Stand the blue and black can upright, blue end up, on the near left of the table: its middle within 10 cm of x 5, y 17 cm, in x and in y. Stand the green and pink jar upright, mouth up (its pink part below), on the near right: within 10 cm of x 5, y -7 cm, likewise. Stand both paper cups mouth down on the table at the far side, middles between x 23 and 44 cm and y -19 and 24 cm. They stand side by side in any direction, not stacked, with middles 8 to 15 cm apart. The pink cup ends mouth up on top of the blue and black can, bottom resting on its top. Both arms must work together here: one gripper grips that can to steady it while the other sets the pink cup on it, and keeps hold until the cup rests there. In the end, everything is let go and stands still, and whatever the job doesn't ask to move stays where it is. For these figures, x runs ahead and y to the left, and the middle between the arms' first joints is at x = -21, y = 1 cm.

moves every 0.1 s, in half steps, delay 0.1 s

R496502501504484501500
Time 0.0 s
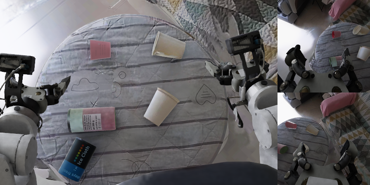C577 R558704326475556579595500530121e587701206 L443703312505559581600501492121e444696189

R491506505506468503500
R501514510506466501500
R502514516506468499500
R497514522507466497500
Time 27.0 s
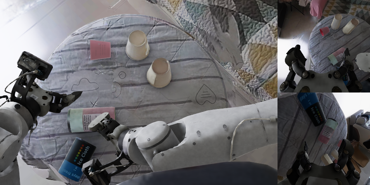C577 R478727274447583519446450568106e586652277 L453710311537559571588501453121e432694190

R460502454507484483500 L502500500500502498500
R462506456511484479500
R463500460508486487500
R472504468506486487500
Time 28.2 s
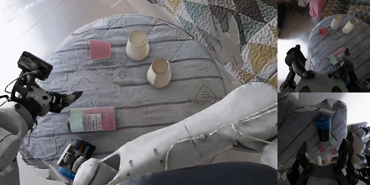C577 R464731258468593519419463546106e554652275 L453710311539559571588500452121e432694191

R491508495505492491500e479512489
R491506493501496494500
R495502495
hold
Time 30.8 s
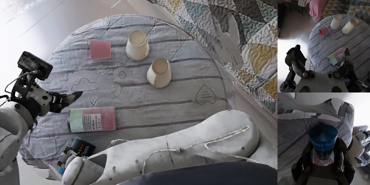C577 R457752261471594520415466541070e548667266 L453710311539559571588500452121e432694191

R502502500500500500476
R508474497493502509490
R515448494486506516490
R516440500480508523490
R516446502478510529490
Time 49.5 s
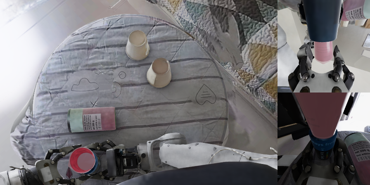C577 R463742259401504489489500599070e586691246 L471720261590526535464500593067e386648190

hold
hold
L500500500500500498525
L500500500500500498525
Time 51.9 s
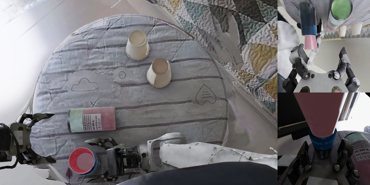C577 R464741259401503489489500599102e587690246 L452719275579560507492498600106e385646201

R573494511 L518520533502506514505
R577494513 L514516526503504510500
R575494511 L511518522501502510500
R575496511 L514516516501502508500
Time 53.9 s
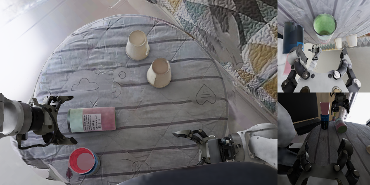C577 R525736265401504489489499599102e625671239 L460733288563577509494493600111e389648218

R561484509 L504504503
R569484512 L506504501
R549490509e518486484 L504504501
R537488507e516488484 L502504500e501490510
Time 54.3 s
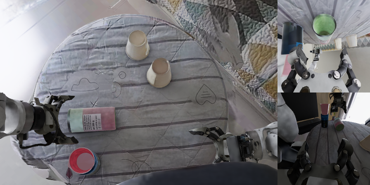C577 R536733266401504489489499599102e629667238 L460733288562578510494493600111e389648219

R533482507 L502504500e499488510
R531482507
R525484506
R521486505
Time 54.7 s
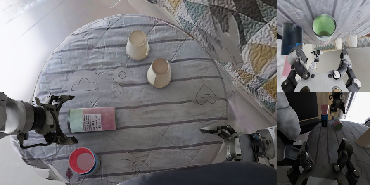C577 R542730267401504489489499599102e632664235 L460734289562578510494492600111e389646220

R518488505 L500502498500500502500
R514490504
R511490506
R513490506 Le499486510
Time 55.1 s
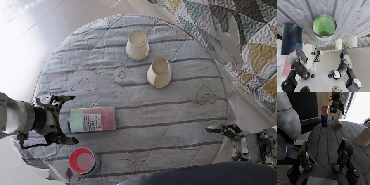C577 R546729267401504489489499599102e634662235 L460734288561578509494493600111e389646220

R513490506 Le499486510
R510492503
R504494503
R502496502
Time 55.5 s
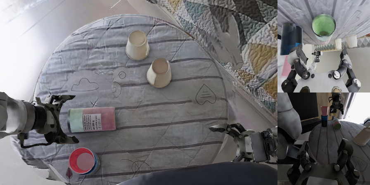C577 R548727267401504489489499599102e634661234 L460734289561578510494492600111e389645221

R500496502
R499496504
R501498504
hold
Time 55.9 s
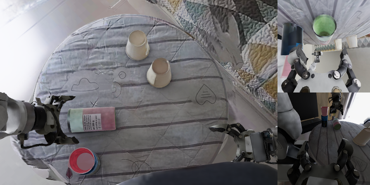C577 R547727267401504489489499599102e634661234 L460734288561579509494493600111e389645221

hold
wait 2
L510528503
L515550506
L518556499498504500500
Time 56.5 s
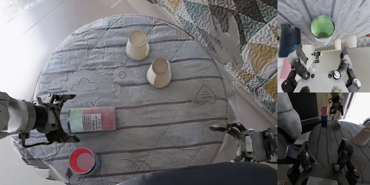C577 R548727268401504489489499599102e634661234 L461737290561578510494492599111e390646222

L510534497
L508528501
L508530501
L510530499
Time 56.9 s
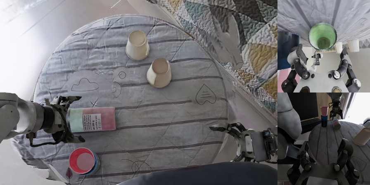C577 R548727268401504489489499599102e634661234 L463743290562578509495492600111e392650225

L508524499498502502500
L506520499
L506518499
L505518497e508500513
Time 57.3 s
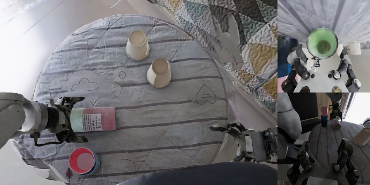C577 R548727268401504489489499599102e634661234 L465748291561579509496493600111e395652228

L506518499e508500515
L504514501
L504508503500502500460
L502506500500502500460
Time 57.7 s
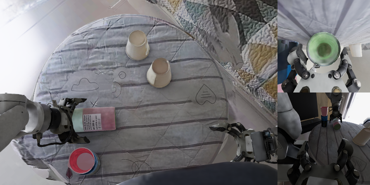C577 R548727268401504489489499599102e634661234 L466751290561579508496493600105e396652230

L500504498500502500460
L500502498500502500468
L500502498500500500468
L500504498500500502468
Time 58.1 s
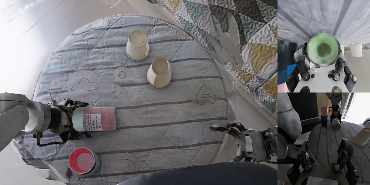C577 R548727268401504489489499599102e634661234 L466751291562578508497493600082e396653230

hold
hold
hold
L510486499510512503490
L520468501521524507490
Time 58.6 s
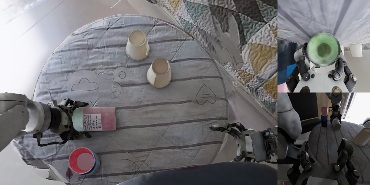C577 R548727268401504489489499599102e634661234 L466751290561579508498491600081e396652230

L530458504525528506471
L533458507525528506471
L536462505525528506471
L538462503527526506490
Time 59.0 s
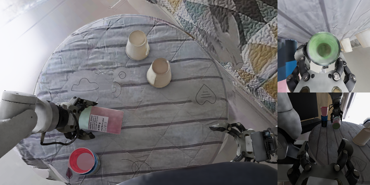C577 R548727268401504489489499599102e634661234 L472744291558581510519475595080e395649231

L536466501527526506490
L536468499525528508490
L536470499525526508490
L541470498527526506490
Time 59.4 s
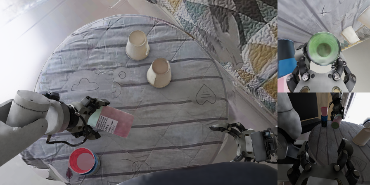C577 R548727268401504489489499599102e634661234 L478737291556582515538459583080e395647232

L541474494525528506490
L539476495525528508490
L539476495527526508490
L539478494527526506490
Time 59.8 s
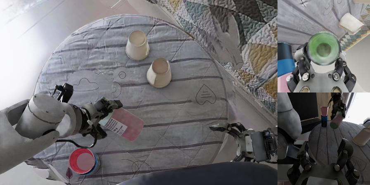C577 R548727268401504489489499599102e634661234 L486733291554582520555447565080e395646234

L540480492525528506490
L538482491525528508490e507506507
L540482490527526508490e507508507
L540484488525526506490
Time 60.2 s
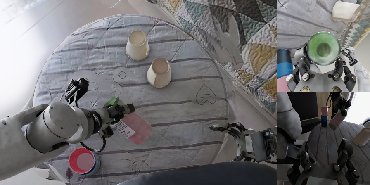C577 R548727268401504489489499599102e634661234 L493729290553580526569441541080e397645236

L540486486525526508490
L538486489527526508490
L538488485527526508490
L536490487527526508490
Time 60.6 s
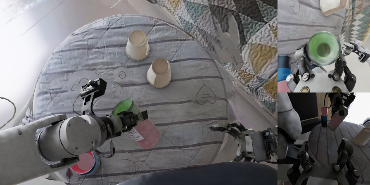C577 R548727268401504489489499599102e634661234 L500727287554578532578440516080e399646238

L538492485525526510490
L536492487527526510490
L536492485527526508490e516508514
L537496483525526510490e518510515
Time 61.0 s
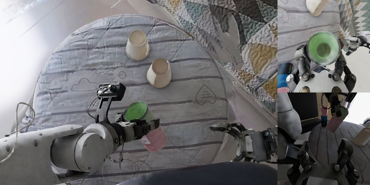C577 R548727268401504489489499599102e634661234 L507725285555575537583445489079e402645243

L537500481525526510490
L537500481525526510490
L535502483527526510490
L537502483527526510490
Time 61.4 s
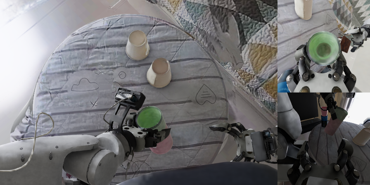C577 R548727268401504489489499599102e634661234 L514725282557571541582456464079e407646247

L535506483525526510490
L535506485527526510490
L532510486527524512490
L533512484527524512490
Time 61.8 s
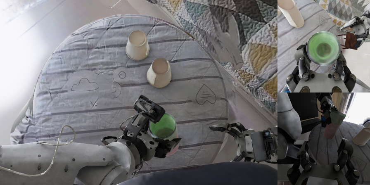C577 R548727268401504489489499599102e634661234 L521727279559567544576471442079e413646252

L530516486525524512490
L524518489521522509490
L517514494517516507490e521508509
L510514497513512506490e514510504
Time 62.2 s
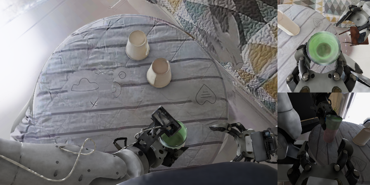C577 R548727268401504489489499599102e634661234 L526729277562564546567488427079e420646257

L507516495509510505490
L505516495507508505490
L507514497507508505490
L506512499510508503490
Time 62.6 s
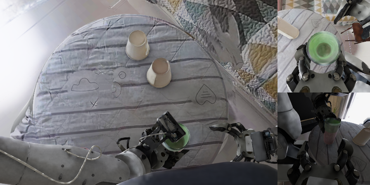C577 R548727268401504489489499599102e634661234 L528732276563563546562495422079e423647258

L506512499510508503490
L502508498504504503490
hold
hold
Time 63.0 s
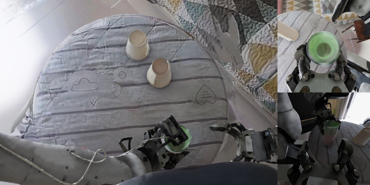C577 R548727268401504489489499599102e634661234 L529734276563562546559500419079e425648259

hold
L502504502504500503490
L504510503507500505490
L504512499
L503512494
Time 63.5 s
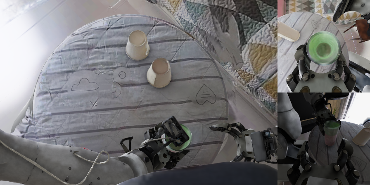C577 R548727268401504489489499599102e634661234 L529735277562562548559504419079e427648259

L500508498
L502508498
L502508498
L500510498
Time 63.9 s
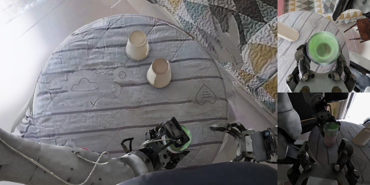C577 R548727268401504489489499599102e634661234 L529736277562562548559504419079e427649259

L500500500
L500500500500500500490
hold
hold
